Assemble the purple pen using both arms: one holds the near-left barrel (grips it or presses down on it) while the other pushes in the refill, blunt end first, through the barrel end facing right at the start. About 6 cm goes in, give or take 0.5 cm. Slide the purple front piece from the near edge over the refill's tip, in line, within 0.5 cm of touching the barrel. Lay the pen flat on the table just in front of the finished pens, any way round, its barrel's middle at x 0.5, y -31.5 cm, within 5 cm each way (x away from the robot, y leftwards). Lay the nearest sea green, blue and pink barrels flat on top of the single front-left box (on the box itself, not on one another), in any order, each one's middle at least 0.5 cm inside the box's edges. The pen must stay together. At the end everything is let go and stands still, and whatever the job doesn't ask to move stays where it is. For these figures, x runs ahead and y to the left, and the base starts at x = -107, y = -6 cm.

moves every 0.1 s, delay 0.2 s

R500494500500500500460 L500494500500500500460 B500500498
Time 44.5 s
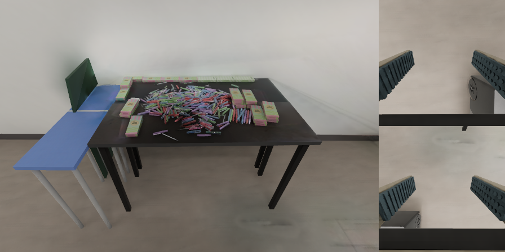C538 R608713290501591540600498502076e618632195 L389730268497592539600503501077e388629179 E500538

R500488500500500500460 L500488500500500500460
R500488500500500500463e518497503 L500489499500500500462
R499494500500500500481e517497503 L500495499500500500481
R501499500500499499495 L500499500500500500495
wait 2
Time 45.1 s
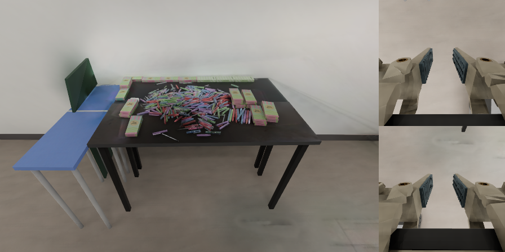C538 R608709290501591540600498502030e622631195 L389727268497592539600503501030e387629178 E500538

L499500500e499500500
L496500500e495500501
L491500500499500500500e491499502
L487500500498501499500e487499503
L483499501e483498504
L480498503499501500500e480497505
L477497504498501499500e476497507
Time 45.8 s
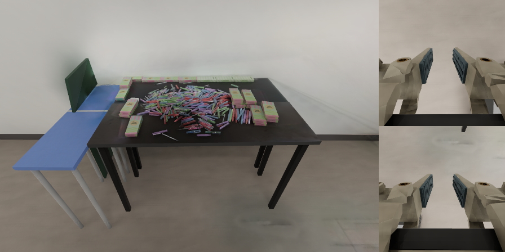C538 R608709290501591540600498502030e622631195 L384726268498593537600502500030e381628179 E500538

L475495505498501499500e473495508
L473493507499502499500e470493509
L472490510499502498500e469491511
L471486512499502498500e467489513
L472482515499503498500e466487515
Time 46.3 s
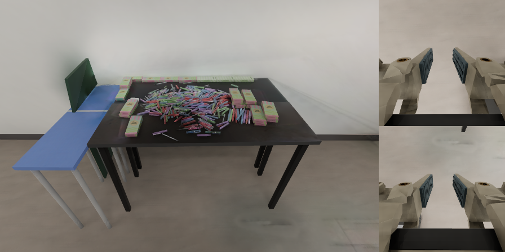C538 R608709290501591540600498502030e622631195 L371723271502594534600499497030e367625184 E500538

L473479517500503498500e466485516
L475476519501503498500e466482517
L477471521500504497500e466479520
L480467523500505497500e467477522
L484464525501506497500e469474521
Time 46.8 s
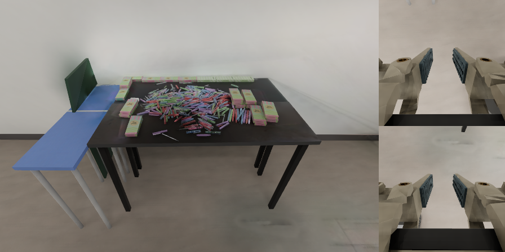C538 R608709290501591540600498502030e622631195 L358711280509594533599493491030e349616193 E500538

L489461525502506496500e470472521
L493457526502506496500e473470521
L497455525502507496500e475468522
L502454524502507496500e477466521
L506453521502508497500e480466521
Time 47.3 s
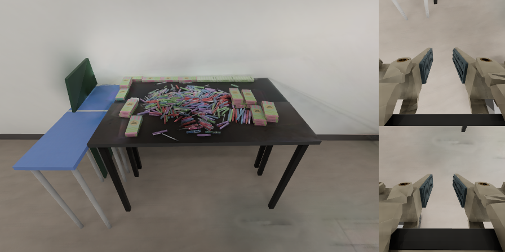C538 R608709290501591540600498502030e622631195 L353689294521592534597485479030e333600205 E500538

L510451520502509496500e483464520
L514453517502508496500e486465520
L516452515502508497500e488464518
L519455511501509497500e491466517
L521457509501509496500e494467516
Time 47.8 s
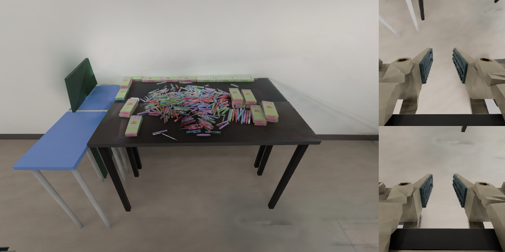C538 R608709290501591540600498502030e622631195 L360663303534588533591479464030e324581215 E500538

L521459506502509496500e495467514
L520463504501508498500e497469512
L521467501500507498500e499472512
L520471500501507497500e500476509
L518476498501506498500e501479508
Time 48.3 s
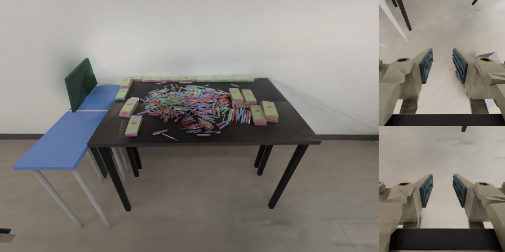C538 R608709290501591540600498502030e622631195 L372641306544585528582474449030e322565223 E500538

L515479498500505499500e501482507
L512486497499504499500e501486507
L508490499500503499500e500492504
L505493500e500495502
L502497500e499498501
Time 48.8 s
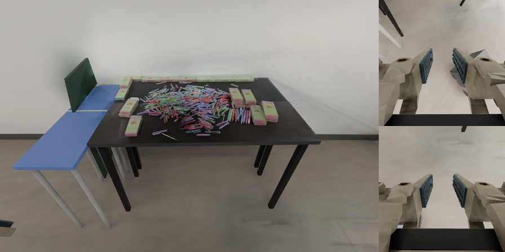C538 R608709290501591540600498502030e622631195 L380631305550584524576471442030e322556226 E500538

hold
hold
hold
hold
R502500501e503499499
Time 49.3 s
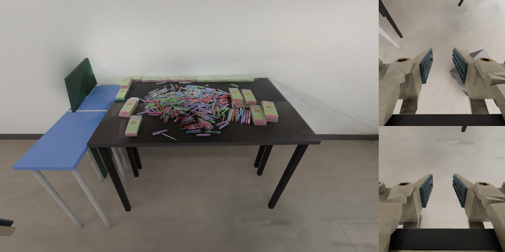C538 R608709290501591540600498502030e623631195 L380631305550584524576472441030e322555226 E500538

R507498502502499501500e509497497
R514495504504499501500e518494493
R521493504505498500500e526491492
R524489505507497501500e533487490
R527484505507496502500e538482489
R529478505508495502500e543476489
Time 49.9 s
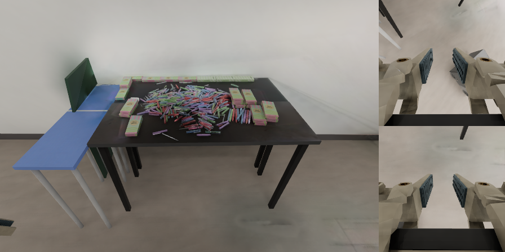C538 R615706293498588547600499505030e632627193 L380631305550584524576471442030e322555226 E500538

R528473504509494502500e546470489
R524469502508493503500e547463491
R521463501508492504500e548456493
R516459499508490505500e546450496
R509456497506490505500e542445500
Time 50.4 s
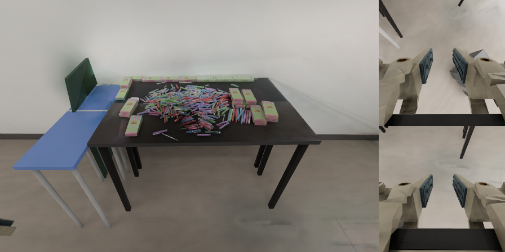C538 R629689296485577561598505518030e658608188 L380631305550584524576471442030e322555226 E500538

R503453495505490506500e539440504
R496452493504489507500e533437508
R491453491503489507500e526437512
R487453491502490508500e520438516
R484455490500491508500e514439519
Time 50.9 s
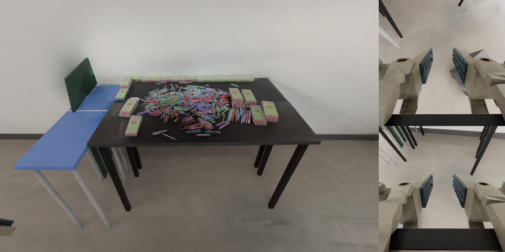C538 R628662293462567564591515539030e677577191 L380631305550584524576471442030e322555226 E500538

R482459490499492508500e508443522
R480460490499492508500e503446524
R481466491498493507500e499452523
R482470493498495506500e496459522
R485475495499496505500e495465520
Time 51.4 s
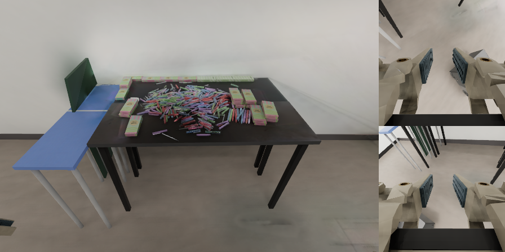C538 R617639288442559556580530552030e681548201 L380631305550584524576471442030e322555226 E500538

R487481495498497504500e494473517
R491487496498498503500e495482512
R495492498e497490507
R499498499e499496503
hold
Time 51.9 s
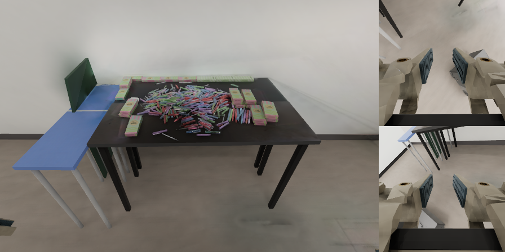C538 R611629286435556551575536555030e679534209 L380631305550584524576471442030e322555226 E500538

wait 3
B505501500
B510501500
B515501500
B518502500
B519502500
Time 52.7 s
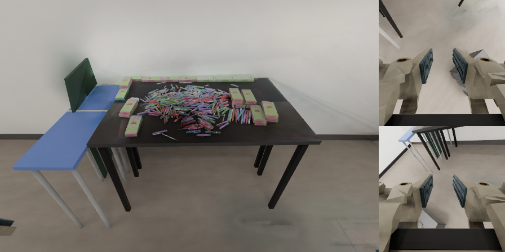C538 R611629287435556551575536555030e679534211 L380631306550584524576471442030e322555228 E500538

B519503500
B520503500
B520503500
B520503500
B520503500
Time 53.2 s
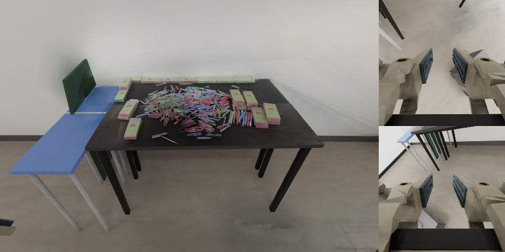C537 R611626282435556552575536555030e678531204 L380628302550584523575471441030e321552224 E500538

B519503500
B519503500
B519503500
B520503500
B520502500
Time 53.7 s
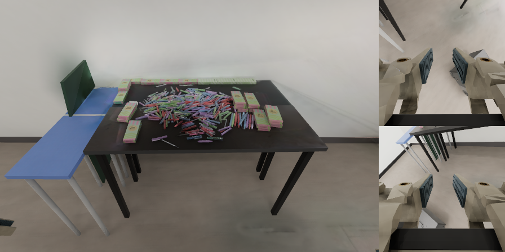C538 R610626286435556551575536555030e678531209 L379628304550584524576471442030e321552225 E500538

B520502500
B520502500
B519503501
B519503501
B519503500
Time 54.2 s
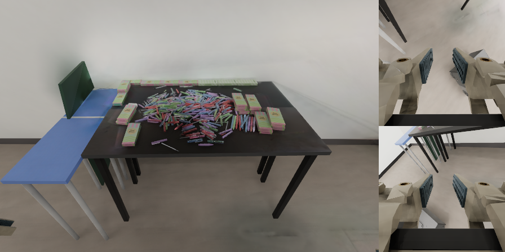C538 R607628286435556551574536556030e675532210 L376629303549584524576471442030e318554224 E500538

B520503500
B520503500
B520503500
B520503500
B519503500
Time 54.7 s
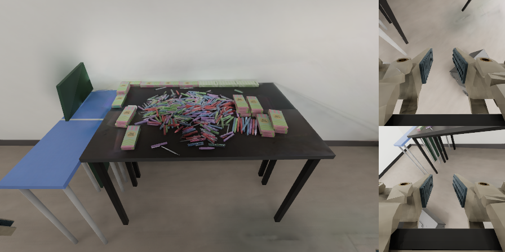C538 R610626285435556552575536555030e678531208 L379628305550584524576471441030e321553227 E500538

B519503500
B519503500
B519503500
B520502500
B520502500
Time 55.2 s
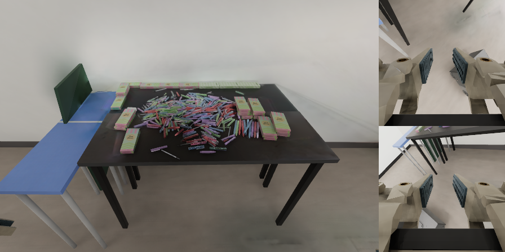C538 R610629283435556551575536556030e678534207 L379631300549584524576471442030e321555222 E500538

B520502500
B520503500
B520503500
B519503500
B519503500
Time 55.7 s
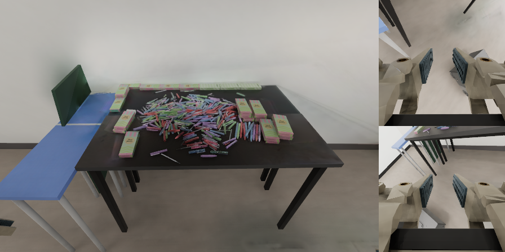C538 R609629286435556552575536555030e677534209 L378631306550584524576471441030e320555227 E500538

B519503500
B520503500
B520503500
B520503500
B520503500
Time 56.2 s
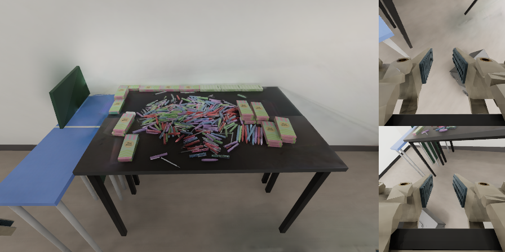C538 R607625286435556551575536555030e675530209 L376627305550584524576471442030e318552226 E500538

B519503500
B519503500
B519502500
B520502500
B520502500
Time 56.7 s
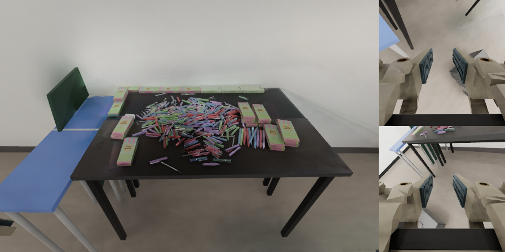C538 R609626286435556551575536555030e677531209 L378628305550584524576471442030e320553226 E500538

B520503500
B520503500
B520503500
B519503500
B519503500
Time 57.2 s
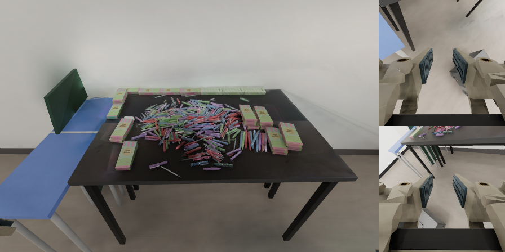C537 R611626287435556552575536555030e678530210 L380627307550584524576471441030e321552229 E500538

B519503500
B519503500
B520503500
B520503500
B520503500
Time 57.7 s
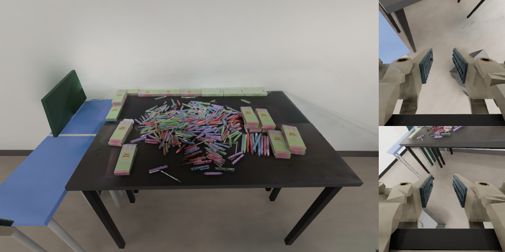C538 R609625285435556552575536555030e677530208 L378627304550584524576471441030e320552226 E500538

B520502500
B520502500
B519502500
B519503500
B519503500
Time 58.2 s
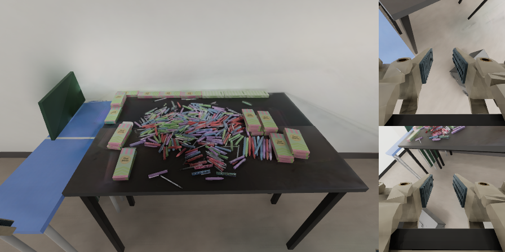C538 R611623286435556551575536555030e679528209 L380625304550584524576471442030e322549225 E500538

B520503500
B520503500
B520503500
B520503500
B519503500
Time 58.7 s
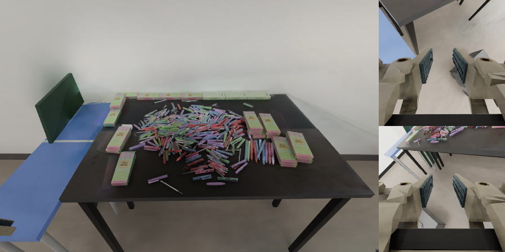C538 R611628285435556552575536555030e679533208 L380630305550584524576471441030e322555227 E500538

B519503500
B519503500
B520503500
B520503500
B520502500
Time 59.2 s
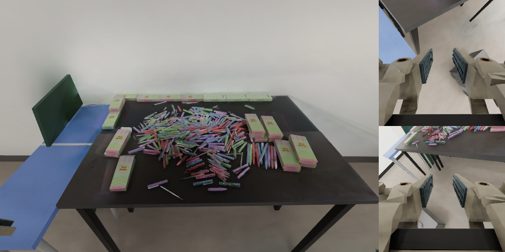C538 R610627285435556551575536556030e678531209 L378628303550584524576471442030e321553225 E500538

B520502500
B519502500
B519503500
B519503500
B520503500
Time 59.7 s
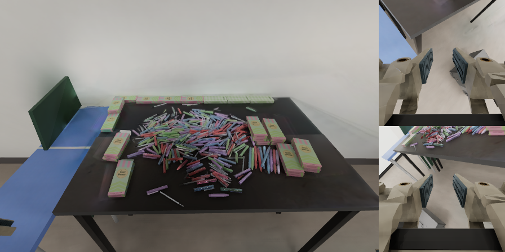C538 R611626288434556550574536557030e680531212 L380628303549584525577471443030e323552223 E500538

B520503500
B520503500
B520503500
B519503500
B519503500
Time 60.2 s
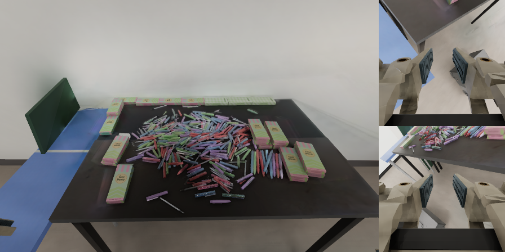C538 R612628291435556551575536555030e679532215 L380630310550584524576471442030e322554232 E500538

B519503500
B520503500
B520502500
B520502500
B520502500
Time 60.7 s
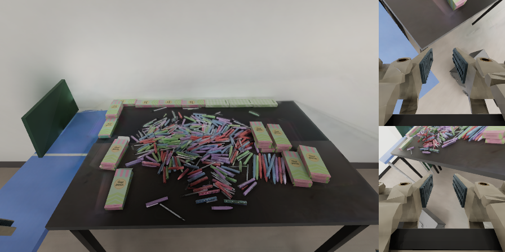C538 R611627285435556552575536555030e678532208 L380629305550584523576471441030e321553227 E500538

B520503500
B519503500
B519503500
B519503500
B520503500
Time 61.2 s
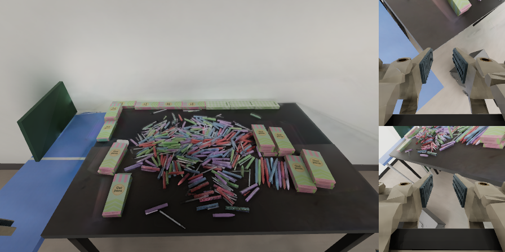C537 R609626286435556552575536555030e676531208 L378628306550584523576471441030e319552227 E500538

B520503500
B520503500
B520503500
B519503500
B519503500
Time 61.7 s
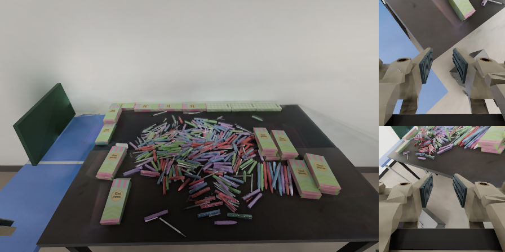C537 R610627288435556551575536556030e678532211 L379629305550584524576471442030e321553226 E500538

B519503500
B520502500
B520502500
B520502500
B520503500
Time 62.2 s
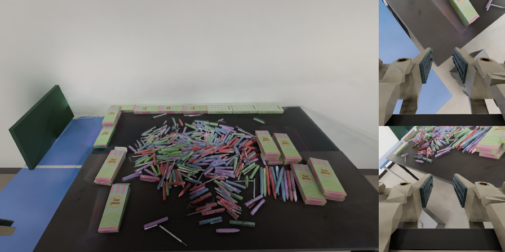C538 R608632283435556551575536555030e676536206 L377633302550584524576471442030e319558223 E500538

B520503500
B519503500
B519503500
B519503500
B519503500
